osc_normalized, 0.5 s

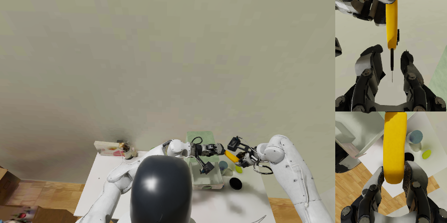R 377 -378 375, 23 33 -91, 82 -58 0, 32. L 425 -294 388, 10 -99 -12, 9 13 -99, 28. Camera -76 -33 1198, 69 4 -72, 6 -100 1

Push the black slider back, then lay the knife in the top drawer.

[0.001, 0.002, 0.000, 0.000, 0.000, 0.000, 1.00, 0.011, -0.082, -0.010, -0.001, -0.001, -0.011, 0.68]
